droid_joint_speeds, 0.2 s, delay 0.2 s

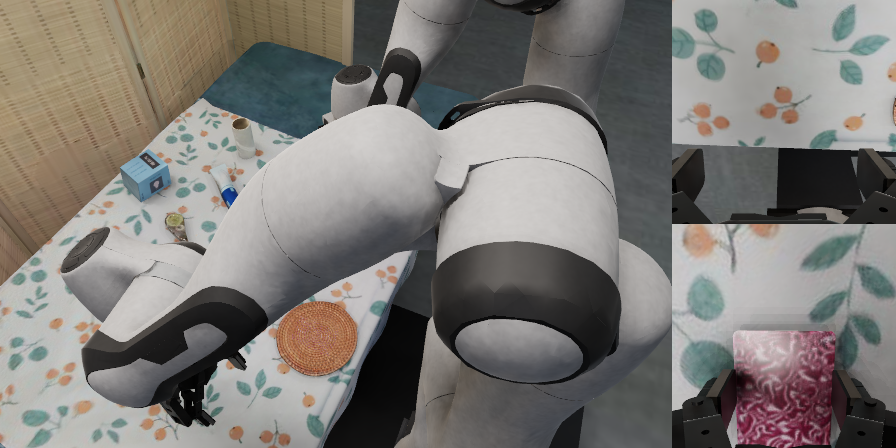R joints 14 7 -15 -162 5 168 -11, 360 -269 23, -1 -2 -100, -64 -77 2, 52. L joints 21 -8 -13 -147 2 116 -38, 335 307 158, -38 1 -93, 0 -100 -1, 85. Camera 69 491 926, 25 -56 -79, -92 -40 0

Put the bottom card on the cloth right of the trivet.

[0.16, -0.12, 0.17, -0.08, 0.00, -0.04, -0.12, 0.51, 0.00, 0.00, 0.00, 0.00, 0.00, 0.00, 0.00, 0.00]
